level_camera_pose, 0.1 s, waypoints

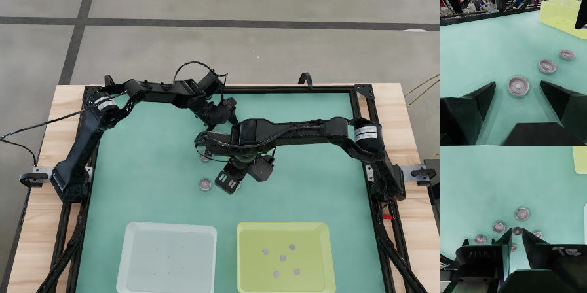R 37 938 352, -11 99 4, -54 -2 -84, 17. L 24 1004 492, 69 58 -44, -52 -3 -85, 80. Camera 1017, -1 91 41, 100 1 0
R509735338489599504446498416017 L506751373569558456448497415080

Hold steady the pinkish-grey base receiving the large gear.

R510738363483598511446500416011
